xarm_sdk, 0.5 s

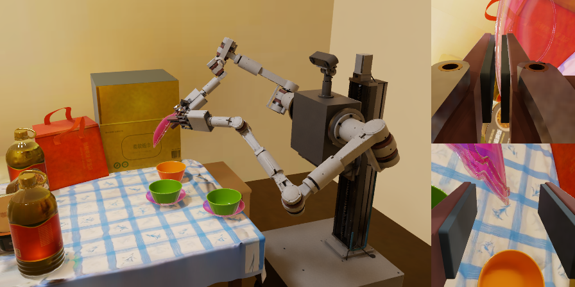R 686 -254 346, 75 -9 -66, 20 -92 34, 39. L 718 -114 406, 63 -77 -12, -41 -20 -89, 3. Base. Camera 1087 1511 905, -31 -89 -34, -94 33 0
right.set_servo_cartesian([686.3, -253.5, 346.1, 152.3, -42.1, 31.5])
right.set_gripper_position(425)
left.set_servo_cartesian([718.1, -113.6, 406.1, -97.6, -25.9, -137.5])
left.set_gripper_position(38)
base.move(0.0, 0.0, 0.0)

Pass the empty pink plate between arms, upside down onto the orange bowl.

right.set_servo_cartesian([689.7, -254.0, 343.1, 152.3, -42.1, 31.5])
right.set_gripper_position(438)
left.set_servo_cartesian([718.2, -113.6, 405.9, -97.7, -25.9, -137.5])
left.set_gripper_position(0)
